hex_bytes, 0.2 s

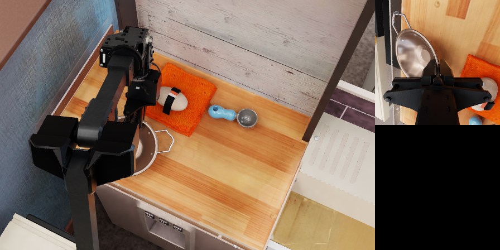R -86 816 391, -10 92 -38, 24 39 89, 6. Camera 861, 0 91 42, 100 0 0

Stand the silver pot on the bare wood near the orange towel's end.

80380A82A80480D80597C
